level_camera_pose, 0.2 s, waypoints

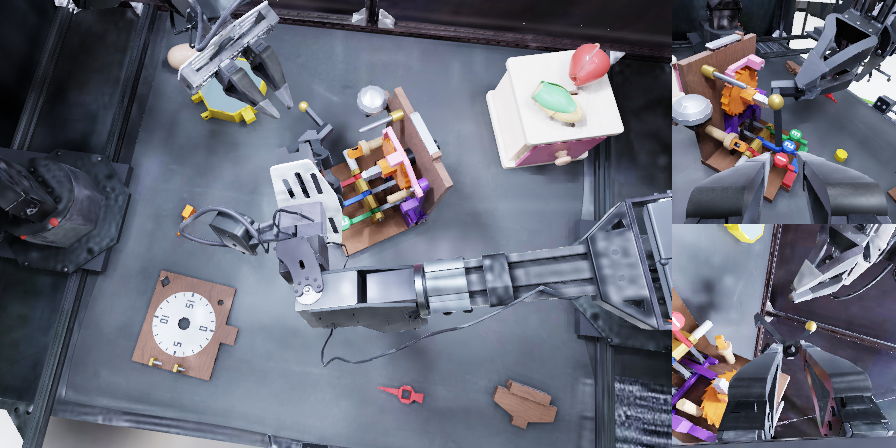R -36 505 223, -7 39 92, -19 -91 37, 15. L -84 525 287, 66 38 -65, -65 -16 -75, 17. Camera 718, -1 97 23, 100 1 0
R491626306493539592481409537015 L479631322566538435435484425017

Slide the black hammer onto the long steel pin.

R492629307509540591478411541000 L476629325567538436436486424018
